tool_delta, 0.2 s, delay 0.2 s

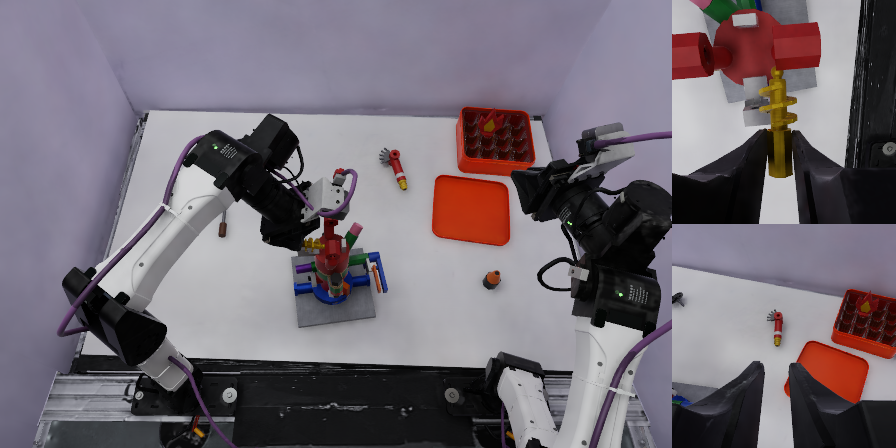R 296 564 427, -31 12 94, 95 8 30, 17. L -63 704 384, 54 84 -5, -1 -6 -100, 17. Camera 965, 0 86 51, 100 0 0

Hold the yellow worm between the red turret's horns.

R500500500500500500501 L500480525507497498483
